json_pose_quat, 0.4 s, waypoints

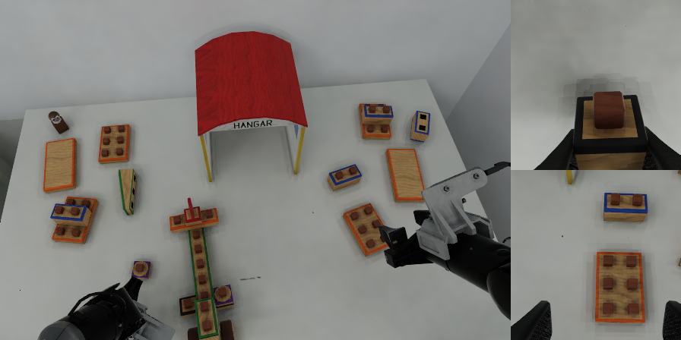R 242 -219 193, 63 18 -75, 28 -96 1, 62. L 183 268 41, 17 30 -94, -87 50 0, 31. Camera 31 36 772, 50 -6 -86, -11 -99 0
{"right": {"position": [0.242, -0.219, 0.193], "rotation": [0.047, -0.927, -0.136, -0.347], "gripper": 0.062}, "left": {"position": [0.183, 0.268, 0.041], "rotation": [0.152, -0.492, 0.853, 0.089], "gripper": 0.031}}

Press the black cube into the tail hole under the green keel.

{"right": {"position": [0.250, -0.276, 0.197], "rotation": [0.010, -0.926, -0.027, -0.377], "gripper": 0.063}, "left": {"position": [0.194, 0.245, 0.085], "rotation": [0.145, -0.509, 0.848, 0.042], "gripper": 0.000}}
